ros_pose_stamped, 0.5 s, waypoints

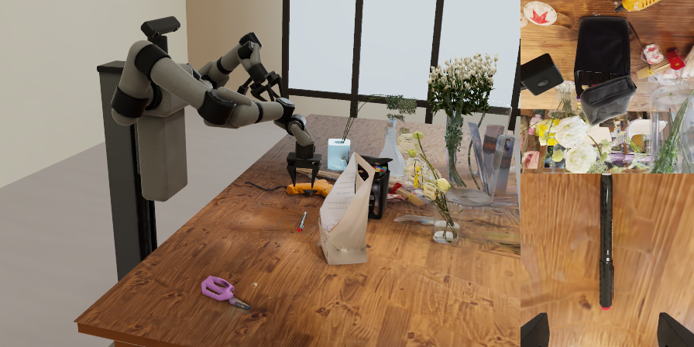R 426 83 131, -1 -1 -100, 99 15 -1, 52. L 278 254 344, 59 0 -81, 0 100 0, 89. Camera 917 -1653 821, -32 88 -34, 94 34 0
right_pose: {position: {x: 0.4259, y: 0.0832, z: 0.1307}, orientation: {x: 0.654, y: 0.757, z: -0.005, w: 0.001}}
right_gripper: {position: 0.0520}
left_pose: {position: {x: 0.2776, y: 0.2539, z: 0.3444}, orientation: {x: -0.001, y: 0.951, z: 0.002, w: 0.309}}
left_gripper: {position: 0.0891}

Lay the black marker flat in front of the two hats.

finished: true
